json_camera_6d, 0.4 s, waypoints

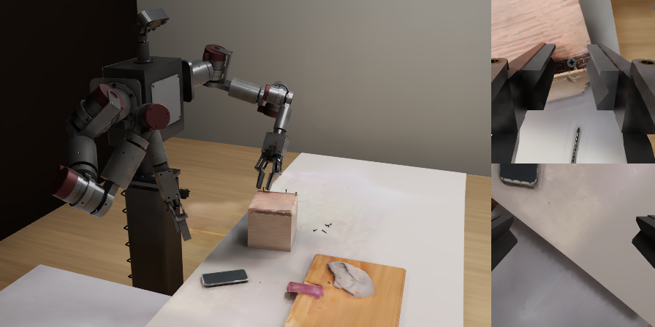R -172 203 1511, 27 93 23, 33 13 -93, 82. L 66 80 1958, -28 93 -26, -90 -16 41, 24. Camera 912, 0 -94 -34
{"right": {"position": [-0.172, 0.203, 1.511], "rotation": [0.902, -0.332, 0.277, 0.334, 0.130, -0.934], "gripper": 0.082}, "left": {"position": [0.066, 0.080, 1.958], "rotation": [-0.339, -0.346, -0.875, -0.899, -0.155, 0.409], "gripper": 0.024}}

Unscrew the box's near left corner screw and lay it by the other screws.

{"right": {"position": [-0.172, 0.203, 1.512], "rotation": [0.901, -0.332, 0.278, 0.336, 0.131, -0.933], "gripper": 0.082}, "left": {"position": [0.066, 0.078, 1.958], "rotation": [-0.342, -0.349, -0.873, -0.898, -0.152, 0.413], "gripper": 0.000}}
